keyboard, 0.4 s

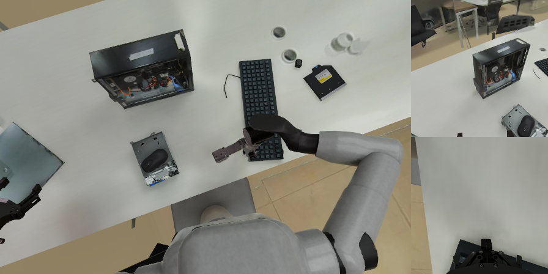R 163 992 147, -1 100 -9, -38 8 92, 0. L -420 565 2, 15 57 81, 98 3 -20, 71. Camera 1006, 0 98 21, 100 0 0

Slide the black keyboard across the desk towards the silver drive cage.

R> d38 r1 s1 k1 e3 j1
